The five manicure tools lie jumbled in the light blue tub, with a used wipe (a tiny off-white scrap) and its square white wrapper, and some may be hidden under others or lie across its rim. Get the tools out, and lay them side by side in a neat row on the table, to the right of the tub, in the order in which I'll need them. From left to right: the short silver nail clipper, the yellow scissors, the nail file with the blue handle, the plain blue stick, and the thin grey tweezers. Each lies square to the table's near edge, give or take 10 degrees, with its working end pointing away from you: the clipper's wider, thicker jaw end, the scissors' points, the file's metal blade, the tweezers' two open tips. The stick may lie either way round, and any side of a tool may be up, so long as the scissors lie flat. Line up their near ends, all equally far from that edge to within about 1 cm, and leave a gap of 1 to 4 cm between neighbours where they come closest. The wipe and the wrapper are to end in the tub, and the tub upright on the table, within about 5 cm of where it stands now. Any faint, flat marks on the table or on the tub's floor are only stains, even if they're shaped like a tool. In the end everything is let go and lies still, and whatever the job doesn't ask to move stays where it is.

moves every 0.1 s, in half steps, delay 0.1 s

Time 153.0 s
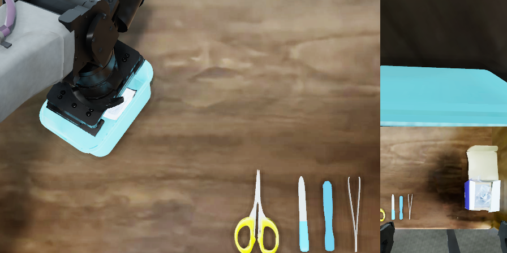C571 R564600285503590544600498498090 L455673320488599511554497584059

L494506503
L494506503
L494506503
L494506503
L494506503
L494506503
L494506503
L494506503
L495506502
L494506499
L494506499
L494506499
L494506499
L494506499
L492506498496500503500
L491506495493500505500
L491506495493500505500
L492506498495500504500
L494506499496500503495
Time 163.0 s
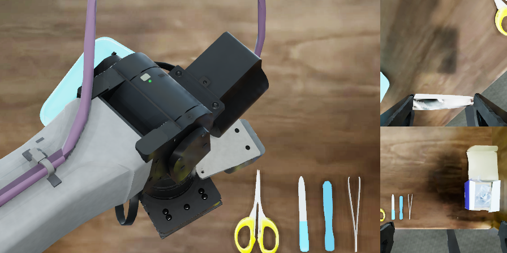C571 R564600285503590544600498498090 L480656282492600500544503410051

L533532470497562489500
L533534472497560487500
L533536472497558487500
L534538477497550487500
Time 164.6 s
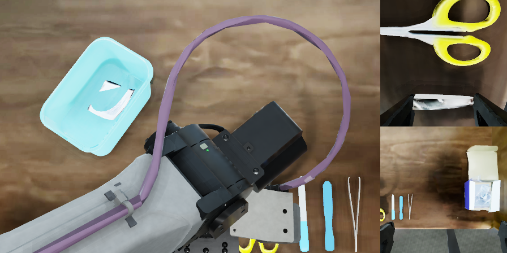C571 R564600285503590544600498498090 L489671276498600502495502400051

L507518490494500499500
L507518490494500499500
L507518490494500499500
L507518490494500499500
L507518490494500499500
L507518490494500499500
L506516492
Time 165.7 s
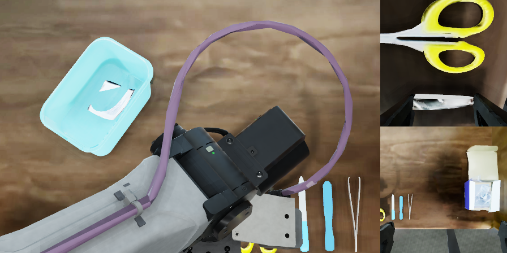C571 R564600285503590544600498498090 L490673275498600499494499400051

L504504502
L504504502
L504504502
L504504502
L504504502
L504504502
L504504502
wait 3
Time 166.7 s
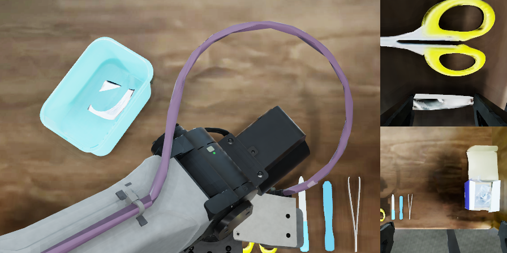C571 R564600285503590544600498498090 L490673275498600499494499400051

hold
L500502500
L501506498
L499506497500500500514
L499506497500500500511
L497504496499500502507
L496504495
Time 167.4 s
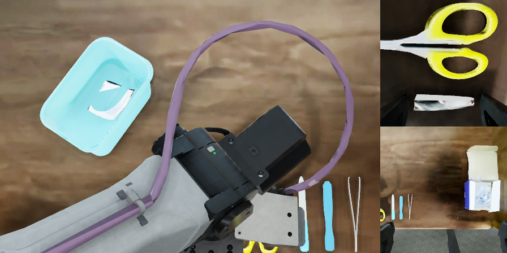C571 R564600285503590544600498498090 L491674276499600500494500400063

L496504495
L496504495
L496480495
L496456495
L496434495
L496416495
L495404493
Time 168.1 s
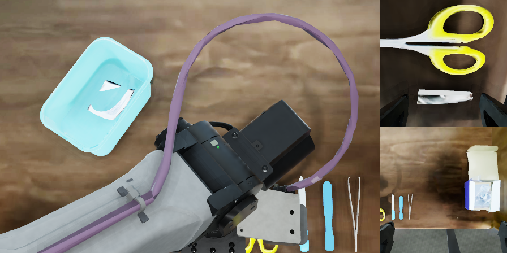C571 R564600285503590544600498498090 L491671276498600499494499400063

L497396492502500496500
L511386488505500494500
L524380483508500493500
L543372482513500489527
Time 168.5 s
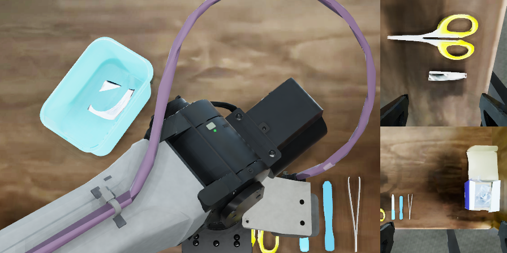C571 R564600285503590544600498498090 L494658276500600501494501400063

L553366480515498485527
L550372481517496484515
L548378486519494485500
L525420490514494491500
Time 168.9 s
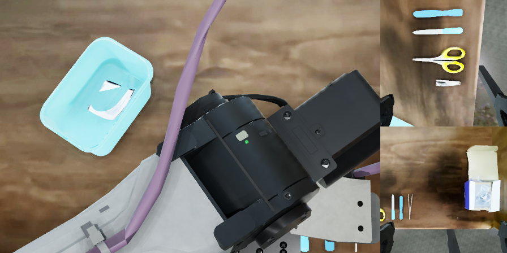C571 R564600285503590544600498498090 L506641274510599508492508401089

L505458496511494497500
L489492499506494501500
L489502499506496501500
L494504499507496499500
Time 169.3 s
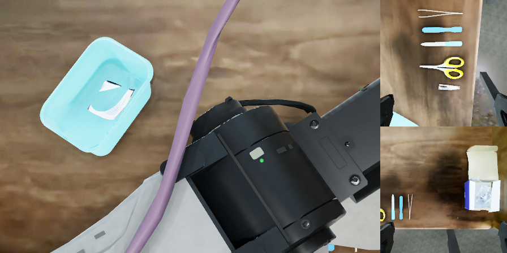C571 R564600285503590544600498498090 L509636273513599511494512401089

L499500502508498497500
L500490504509498496500
L499484506509498496500
L497484505508498497500
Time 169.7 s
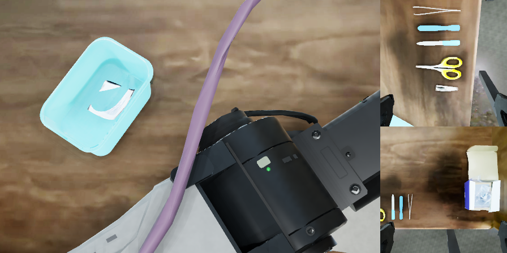C571 R564600285503590544600498498090 L509638272512599511494512401089

L495484504508498497500
L494484503506498497500
L494484503506498497500
L494484503506498497500
L494484503505498498500
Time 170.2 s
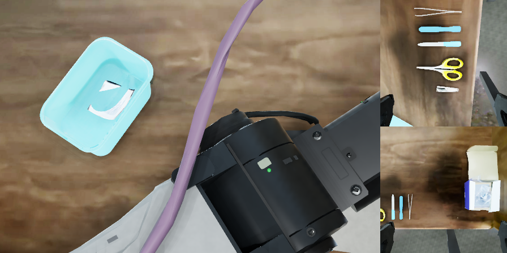C571 R564600285503590544600498498090 L510638272512599511494512401089

L494482503505498498500
L494482503505498498500
L494482503506498497500
L494482503505498498500
L494482503505498498500
L494482503505498498500
L494482503505498498500
L494482503506498497500
L494482503505498498500
L495484502505498498500
L495486502
L495486502
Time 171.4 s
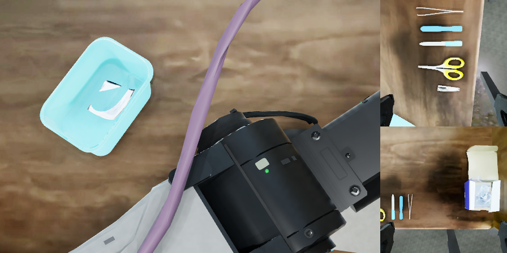C571 R564600285503590544600498498090 L510638273512598512494513401089

L496486500
L496488500
L496488500
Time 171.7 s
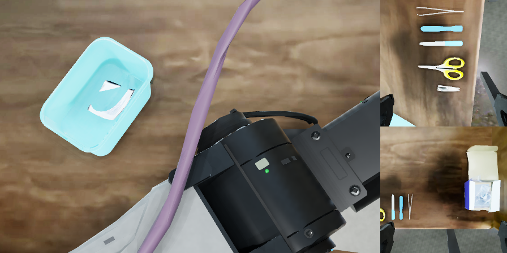C571 R564600285503590544600498498090 L509638273512598512494513401089

done
